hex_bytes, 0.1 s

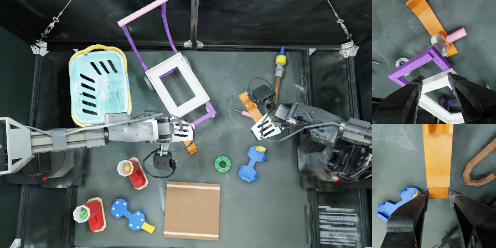R 257 777 102, -1 100 0, 87 0 50, 25. L -35 738 100, 25 96 14, -96 24 12, 30. Camera 866, -1 99 15, 100 1 0

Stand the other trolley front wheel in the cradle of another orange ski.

800800800800800800FFF7F37ED8087FE7F68D07A3
